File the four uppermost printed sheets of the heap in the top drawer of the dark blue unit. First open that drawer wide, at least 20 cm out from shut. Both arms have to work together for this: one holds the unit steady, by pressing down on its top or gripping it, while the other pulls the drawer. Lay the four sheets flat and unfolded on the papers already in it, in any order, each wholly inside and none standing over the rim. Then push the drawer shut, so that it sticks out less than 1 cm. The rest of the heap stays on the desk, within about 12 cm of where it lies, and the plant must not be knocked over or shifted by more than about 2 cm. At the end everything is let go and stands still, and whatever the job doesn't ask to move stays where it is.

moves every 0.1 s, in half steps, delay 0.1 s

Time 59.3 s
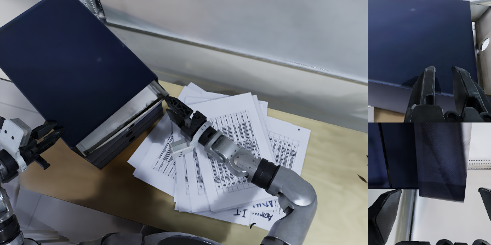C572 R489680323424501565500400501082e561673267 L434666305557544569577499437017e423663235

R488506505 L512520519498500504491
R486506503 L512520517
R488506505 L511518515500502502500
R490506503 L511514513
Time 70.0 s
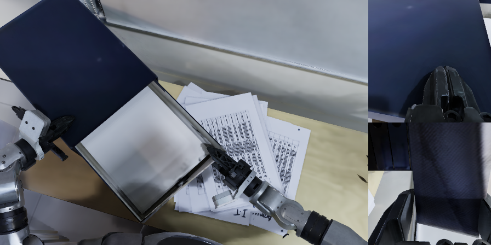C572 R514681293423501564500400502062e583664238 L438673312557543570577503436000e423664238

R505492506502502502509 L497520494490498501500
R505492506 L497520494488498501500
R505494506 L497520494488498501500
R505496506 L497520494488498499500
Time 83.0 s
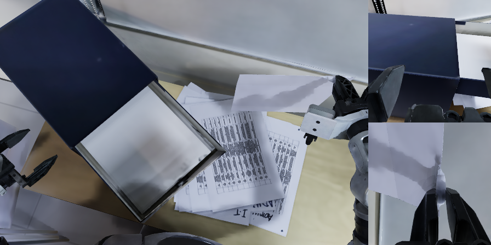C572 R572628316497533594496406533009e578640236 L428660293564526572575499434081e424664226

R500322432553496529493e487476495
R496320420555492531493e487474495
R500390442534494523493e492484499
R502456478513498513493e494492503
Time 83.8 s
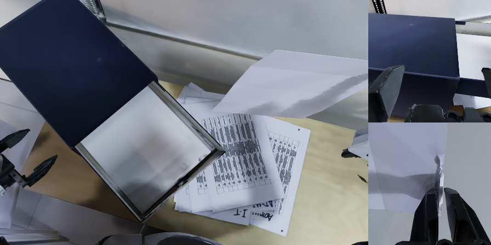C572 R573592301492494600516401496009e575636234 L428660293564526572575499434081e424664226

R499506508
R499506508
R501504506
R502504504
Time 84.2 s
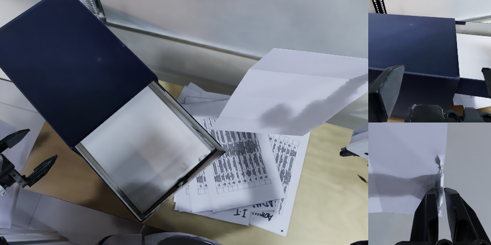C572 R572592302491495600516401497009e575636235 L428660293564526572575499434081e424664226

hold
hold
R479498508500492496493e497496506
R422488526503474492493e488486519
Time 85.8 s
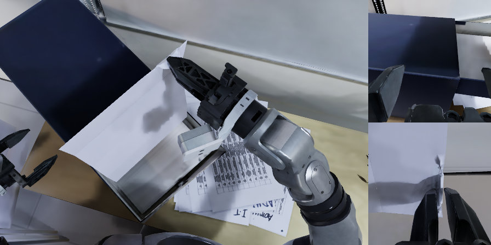C572 R496592304422497563501400497009e556623249 L428660293564526572575499434081e424664226

R508486497
R504490496
R504492496
R502496496
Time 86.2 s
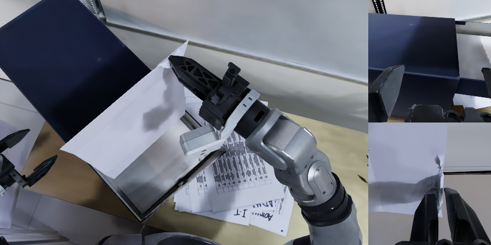C572 R496591304422496563502400496009e556623249 L428660293564526572575499434081e424664226

R500496498
hold
hold
hold
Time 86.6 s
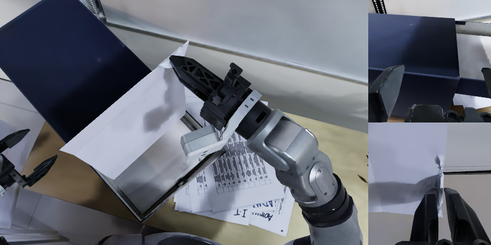C572 R496590303422495563503400495009e556623249 L428660293564526572575499434081e424664226

hold
hold
hold
hold
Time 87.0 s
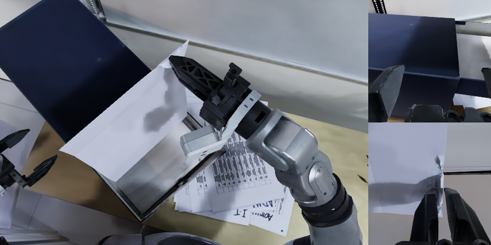C572 R496590303422495563503400495009e556623249 L428660293564526572575499434081e424664226

hold
R495508507
R489516515498500498493
R484522522
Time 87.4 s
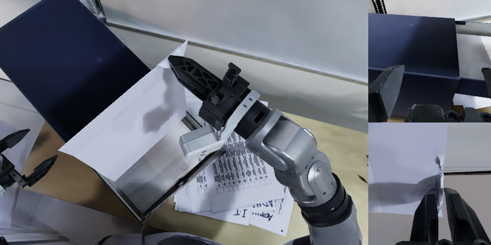C572 R496591303422494562503400495009e556623249 L428660293564526572575499434081e424664226

R485526528496502496493
R491522527
R493520527
R493522527
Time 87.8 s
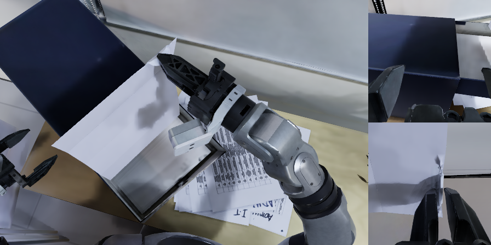C572 R492594306421497562502400497009e554623252 L428660293564526572575499434081e424664226

R489522527500502502493
R494516523
R492518521504502504493
R488518523509502505493
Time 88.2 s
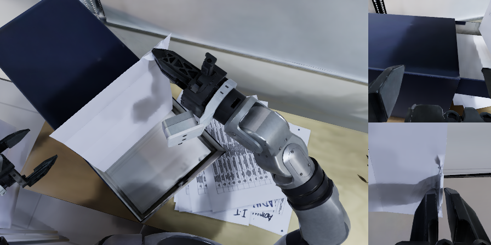C572 R490597310422495562504400497009e553624254 L428660293564526572575499434081e424664226

R484522524509502507493
R488518519507502505493
R490516519509502507493
R486516521513502509493
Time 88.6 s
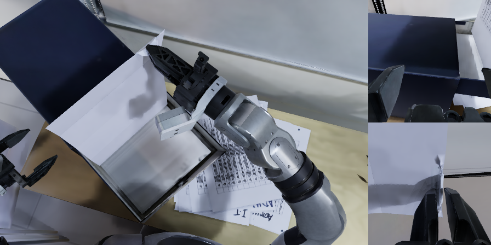C572 R487600313422489562508401493009e552626256 L428660293564526572575499434081e424664226

R486516519513502509493
R486514519513502509493
R486514521513500511493
R488514519513500511493
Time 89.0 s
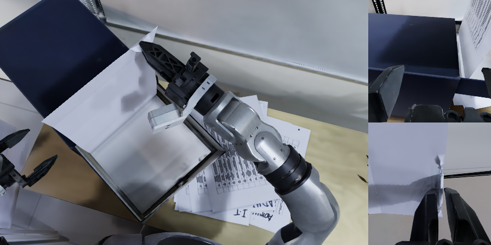C572 R484602316423480561514402486009e551628259 L428660293564526572575499434081e424664226

R502512504504502504493
R517510488497502494493
R522514480491500489493
R520514476489500489493
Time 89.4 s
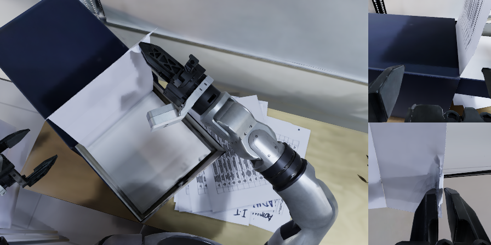C572 R485605317424478561515402484009e552629260 L428660293564526572575499434081e424664226

R516512476489500489493
R516514476489500489493
R518514476489500489493
R520516476489500489493
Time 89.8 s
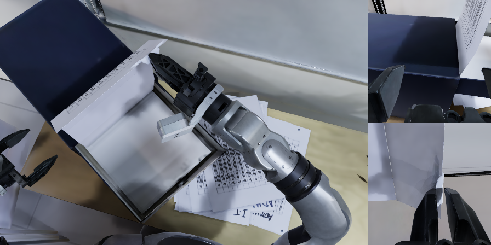C572 R488607313423487562509401490009e556628256 L428660293564526572575499434081e424664226

R520516476487500489493
R518516478489498489493
R518514478489498489493
R518512476489498489493
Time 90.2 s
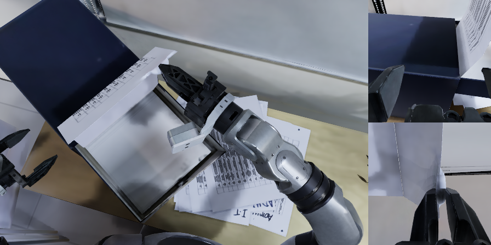C572 R492609310422496563503400497009e560627252 L428660293564526572575499434081e424664226

R519510472489500489493
R521512472489500489493
R522512474487500489493
R516510480489500491493
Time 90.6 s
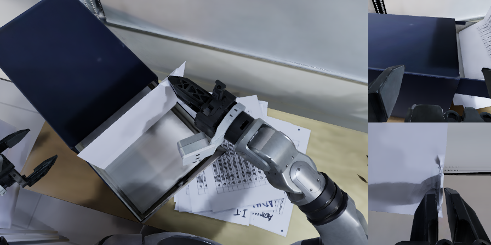C572 R496611305422505563496400504009e563627248 L428660293564526572575499434081e424664226

R516508480489498491493
R518510478489498489493
R522508476489500489493
R524508474489500489493
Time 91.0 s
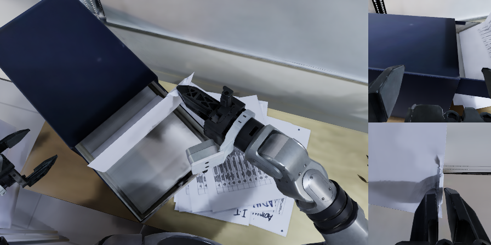C572 R499612302423514562490401511009e565627245 L428660293564526572575499434081e424664226

R524510474489500489493
R516510480491498491493
R514514483491500493493
R516520482493500495493
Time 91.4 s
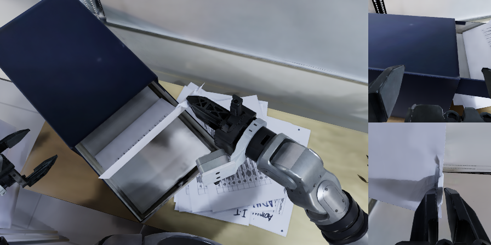C572 R503613298424522561484403516009e566627242 L428660293564526572575499434081e424664226

R518522478493500495493
R516526480491500493493
R516526480491500493493
R518526480491500493493
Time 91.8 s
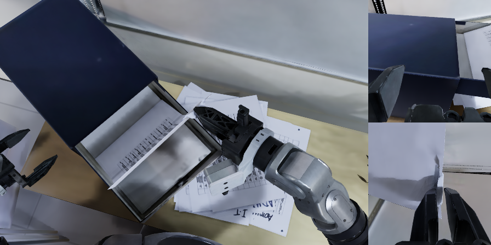C572 R506616294425527560481404520009e569628239 L428660293564526572575499434081e424664226

R518526480491500493493
R515522485493500495493
R515522485493500495493
R517524484493500493493
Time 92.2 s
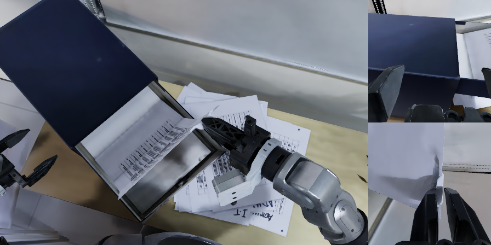C572 R509619291426531559479405523009e571630236 L428660293564526572575499434081e424664226

R518526480491500493493
R518526480491498493493
R518528480491498493493
R516528480491498493493
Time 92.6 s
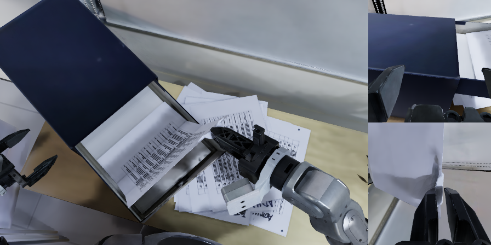C572 R513622288427535559476407526009e573632233 L428660293564526572575499434081e424664226

R518528482491500493493
R513524487493500493493
R507530493491500493493
R502536498489500491493
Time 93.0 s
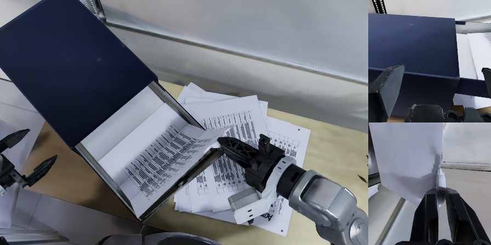C572 R515626285428540557473408530009e575634231 L428660293564526572575499434081e424664226

R502542500487500489493
R502544504487502489493
R504544504487502489493
R505540506489502491493
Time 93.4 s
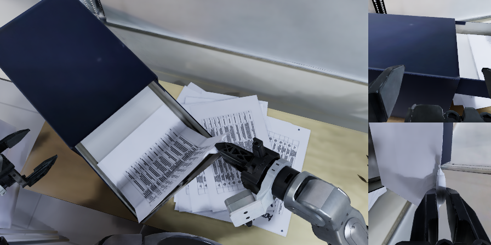C572 R515631284430546554467412533009e575634231 L428660293564526572575499434081e424664226

R505542506487502491493
R505542506487502491493
R505544506487502489493
R504542504489502489493
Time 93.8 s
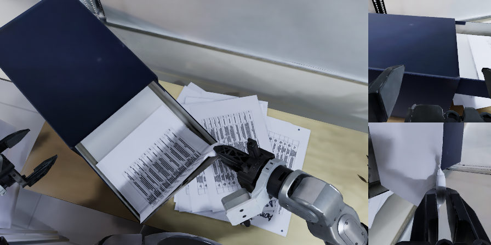C572 R515636284432552551464415538009e575634231 L428660293564526572575499434081e424664226

R504540504489502489493
R504538504489502491493
R505532506489502493493
R502532504491502493493
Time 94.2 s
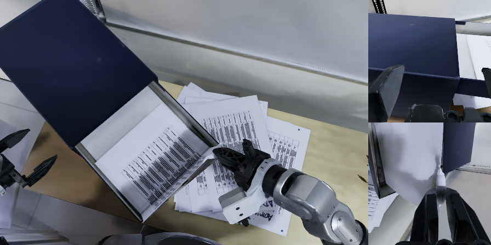C572 R515641284435558549460419542009e575634232 L428660293564526572575499434081e424664226

R502530504491502493493
R502528504491502493493
R504526504493500495493
R504526504493500495493
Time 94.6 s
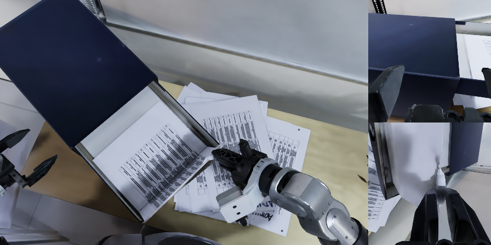C572 R515645284436561547458421545009e575634232 L428660293564526572575499434081e424664226

R504524504493500495493
R502520504493502495493
R502520502493502495493
R502520502493502495493
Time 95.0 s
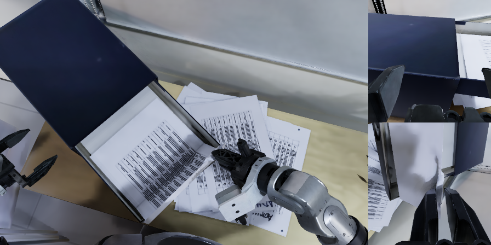C572 R515647284438563546456423547009e575634233 L428660293564526572575499434081e424664226

R504518502496500496493
R504518502496500496493
R504518502496500496493
R502516504496502496493
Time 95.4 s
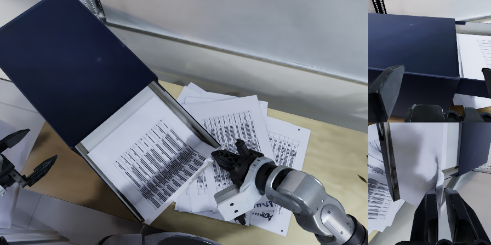C572 R515649284439565544455425548009e575634233 L428660293564526572575499434081e424664226

R502518504496502496493
R502518504495502494493
R504518502495500494493
R504518502496500496493
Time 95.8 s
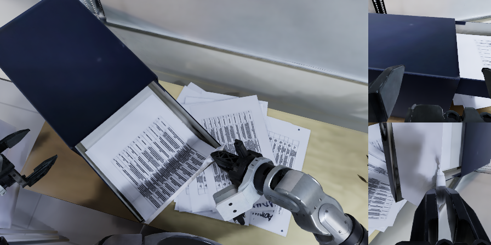C572 R515650284439567544454426549009e575634233 L428660293564526572575499434081e424664226

R504518502494502497493
R504514502
R504510504
R502510502
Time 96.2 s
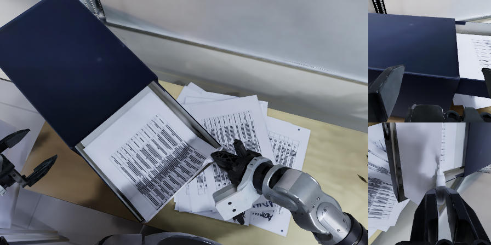C572 R515651284440568543453427550009e575634234 L428660293564526572575499434081e424664226

R502510502
R502508502
R502506502
R502506502
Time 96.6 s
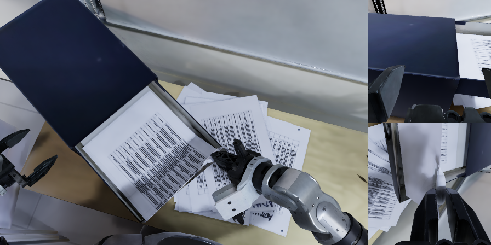C572 R515652284441568542453428551009e575634234 L428660293564526572575499434081e424664226

hold
hold
hold
hold
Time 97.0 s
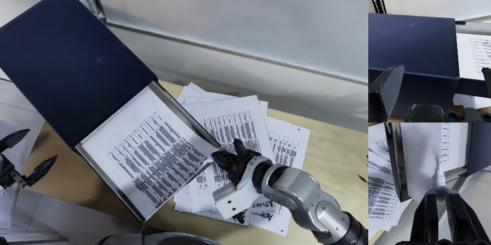C572 R515652284441569542453428552009e575634234 L428660293564526572575499434081e424664226

hold
R491500509507500505493
R484500518511500509493
R476500524515498513493
R476498524515498515493
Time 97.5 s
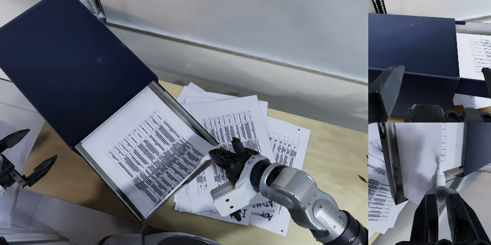C572 R514653286439565545456425549009e575634235 L428660293564526572575499434081e424664226

R482498518513500511493
R480496518513500511493
R478498522515500513493
R476498526517500514493
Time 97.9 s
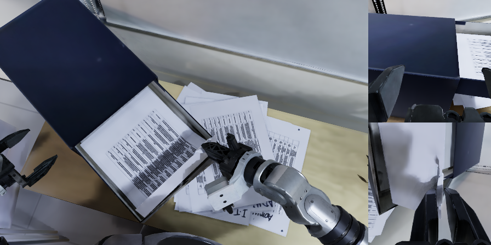C572 R510653290434557549461418543009e574635237 L428660293564526572575499434081e424664226

R476496524517500514493
R482494518513500511493
R482494520513500511493
R480494522515500513493
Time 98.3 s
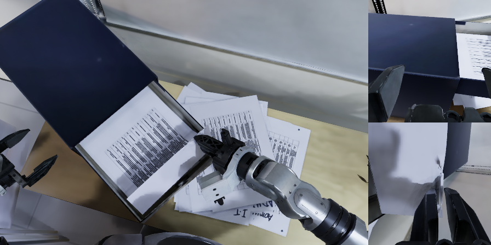C572 R506654294430548554468413536009e574635240 L428660293564526572575499434081e424664226

R478496524517500514493
R478494524519500514493
R482494520515500513493
R482492520515500513493
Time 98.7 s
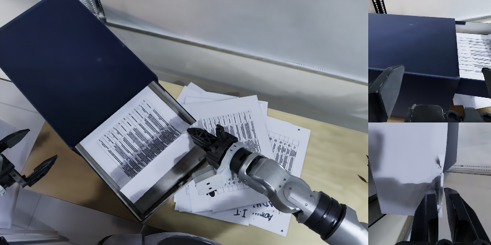C572 R503654298427538557475408529009e573635244 L428660293564526572575499434081e424664226

R480492520515500513493
R478492524517502514493
R478492524519502514493
R484490520517500512493
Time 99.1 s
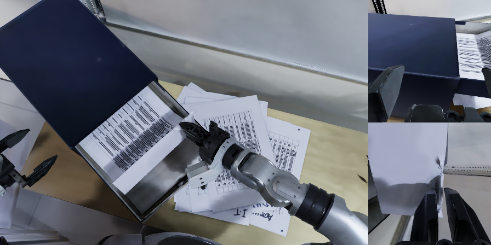C572 R499655302425528559481404522009e571636248 L428660293564526572575499434081e424664226

R484488520517500512493
R482486522517500514493
R478486526519502514493
R480486526520502516493
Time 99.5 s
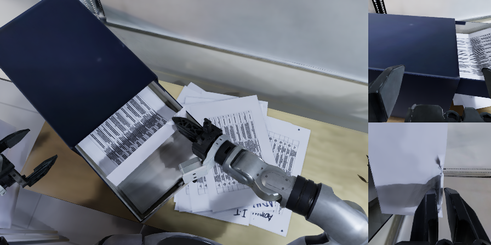C572 R495656305423518561488402515009e569637253 L428660293564526572575499434081e424664226

R486484521517502512493
R500492504504502500493
R513498491491500487493
R513502485487500485493
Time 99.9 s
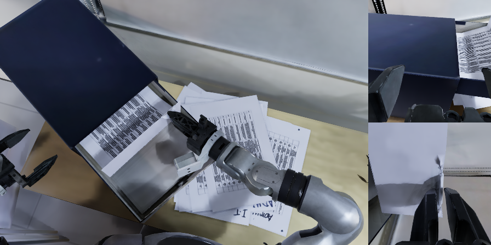C572 R493656308423514562491401511009e567639256 L428660293564526572575499434081e424664226

R512506481482498484493
R512510477480498480493
R512504481484498483493
R512506481482498484493
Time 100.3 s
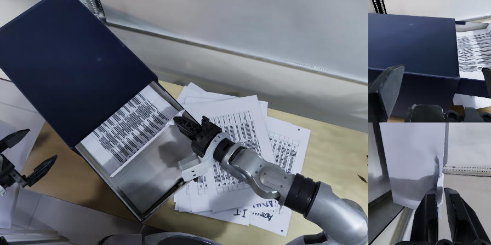C572 R496659305425530560480405522009e568636253 L428660293564526572575499434081e424664226

R514510481480500482493
R515502485485500485493
R515504485483500486493
R516506482480500484493
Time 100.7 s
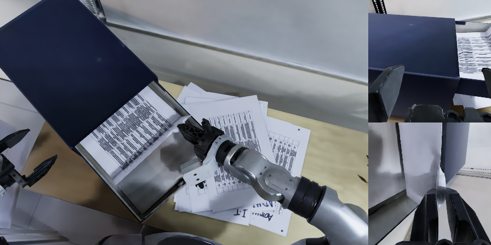C572 R498662302429545555469411533009e568634251 L428660293564526572575499434081e424664226

R515504485485500485493
R515504485484500483493
R516508482480502482493
R515506485483502486493
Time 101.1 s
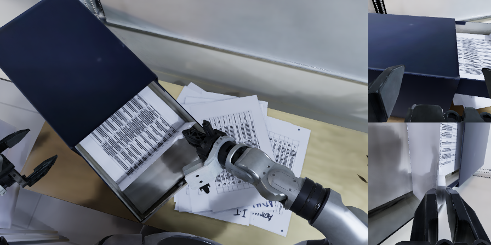C572 R501664299435558549460419543009e568633249 L428660293564526572575499434081e424664226

R516512482480500484493
R518516480478500480492
R516516480480500480492
R518520480478500480492
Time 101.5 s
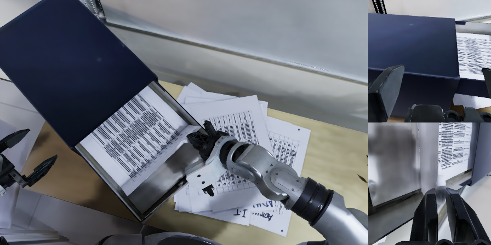C572 R504666297441568543453428551009e567632249 L428660293564526572575499434081e424664226

R520522478474500478492
R518520480478500480492
R513526487480500482492
R507534491480500484492
